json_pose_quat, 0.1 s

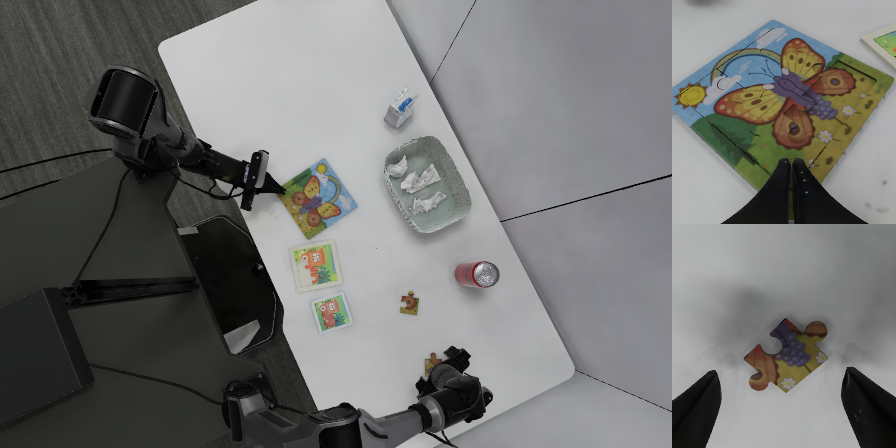R 403 -419 36, 1 -1 -100, -93 -36 0, 72. L 235 111 28, 59 -50 -63, -64 -77 0, 0. Camera 275 -124 1032, 5 10 -99, 91 -40 1
{"right": {"position": [0.403, -0.419, 0.036], "rotation": [0.001, 0.824, -0.567, 0.005], "gripper": 0.072}, "left": {"position": [0.235, 0.111, 0.028], "rotation": [0.146, 0.849, -0.310, 0.402], "gripper": 0.000}}

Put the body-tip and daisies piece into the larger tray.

{"right": {"position": [0.402, -0.423, 0.023], "rotation": [0.003, 0.826, -0.564, -0.002]}, "left": {"position": [0.224, 0.120, 0.015], "rotation": [0.137, 0.862, -0.317, 0.371]}}
